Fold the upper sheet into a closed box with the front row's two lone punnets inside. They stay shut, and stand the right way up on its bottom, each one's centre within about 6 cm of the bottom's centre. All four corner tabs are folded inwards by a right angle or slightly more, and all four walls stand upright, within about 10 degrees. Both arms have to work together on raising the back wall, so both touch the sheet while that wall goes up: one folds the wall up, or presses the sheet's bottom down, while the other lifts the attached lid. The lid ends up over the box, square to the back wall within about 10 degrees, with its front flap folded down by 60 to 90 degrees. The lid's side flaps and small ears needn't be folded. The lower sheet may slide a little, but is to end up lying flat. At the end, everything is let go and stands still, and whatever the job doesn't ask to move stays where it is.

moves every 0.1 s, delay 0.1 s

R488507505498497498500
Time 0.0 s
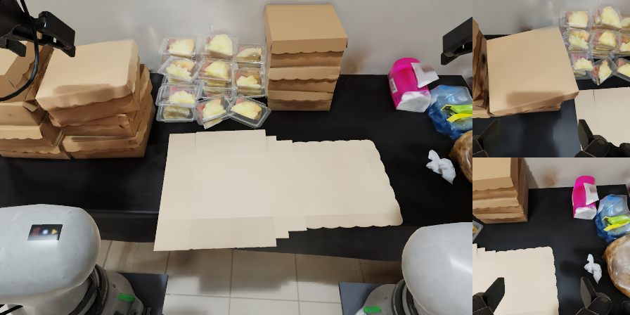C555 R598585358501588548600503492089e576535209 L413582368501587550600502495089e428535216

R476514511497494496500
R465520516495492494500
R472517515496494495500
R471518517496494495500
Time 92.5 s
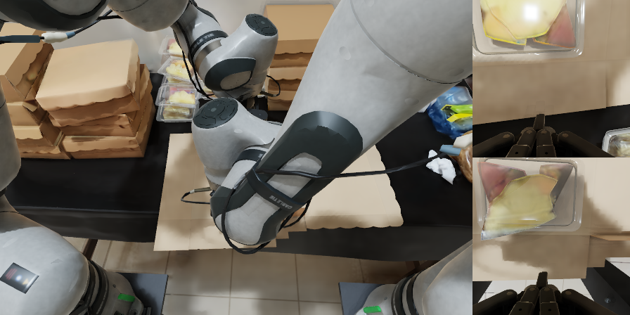C555 R499667320511599495599490504000e558511286 L491669400479597514402479500000e447526324

R457506482491502501500 L457494507511501508500
R465506484492502500500 L467494505509501505500
R464506484492502500500 L467496505507501503500
R462507483492502501500 L464497506506501502500
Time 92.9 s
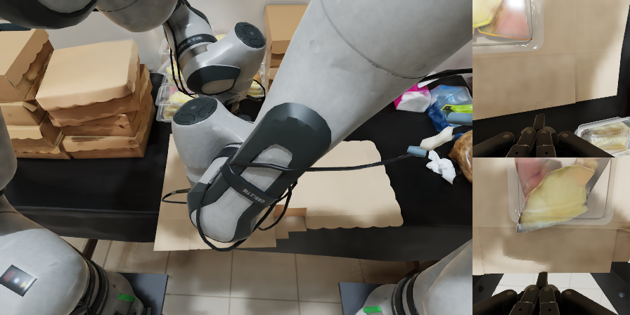C555 R489667317508599491600493504000e554513290 L479669402472594520404471499000e446524322

R457507481491502501500 L458498508505501501500
R465507483492502500500 L467497507504500500500
R465509482492502500500 L469504510504500499500
R464512480492503500500 L470511514503501499500
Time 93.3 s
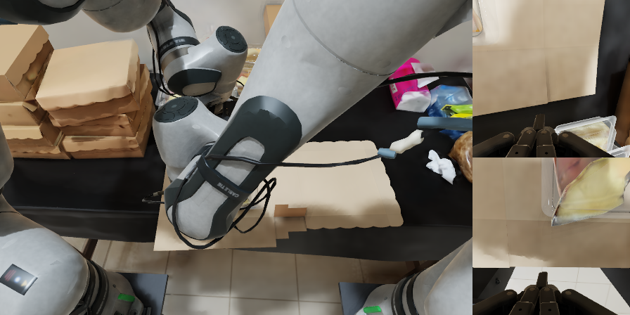C555 R479668315505599487600496505000e550516294 L468670404470593522405469498000e443523322

R460514478491503500500 L468518517503501499500
R467513480492503500500 L476517515
R466518477492504500500 L487521510
R468522475492504500500 L498522506
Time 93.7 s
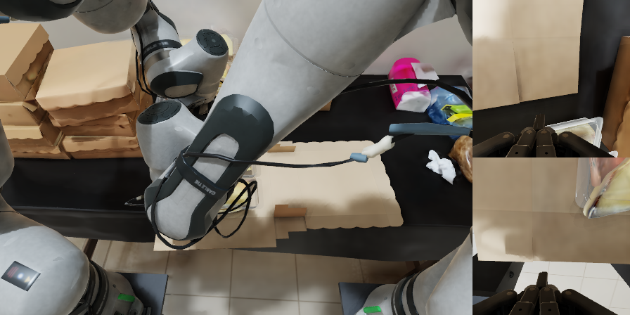C555 R469670311501598481600500505000e545520299 L457673407470592523405469498000e441524324

R467524474492504500500 L504522505
R471523477493504500500 L505519506
R479525483495505499500 L504514508
R486525488496505499500 L504510509
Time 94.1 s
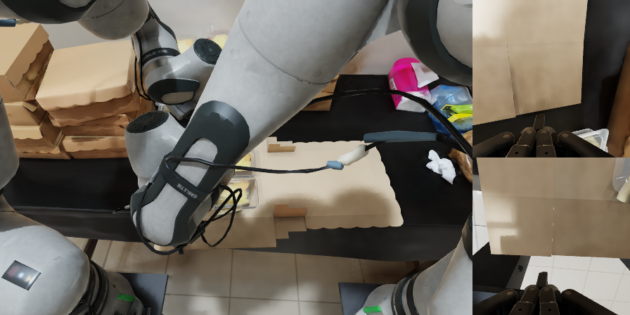C555 R463674307500597477600501506000e541524303 L457678406470593523405470498000e442526327

R491525492497504499500 L504507509
R494524494498504498500 L505506509
R495522496499504498500 L505506509
R495520496499503498500 L505506509
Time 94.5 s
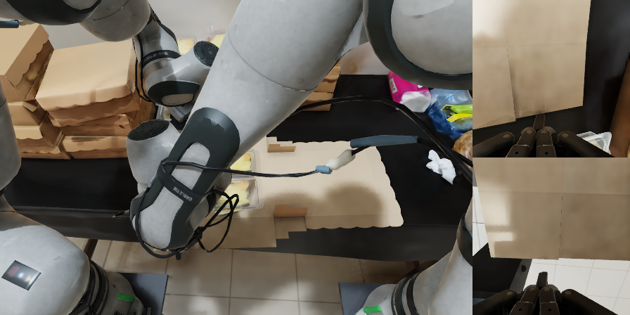C555 R461678305499597475600502504000e539527306 L457679406470593523405470498000e442527328

R496518496500503498500 L504506509
R496517497500502498500 L504506508
R497518498500502498500 L504506507
R497517498500502498500 L504506507
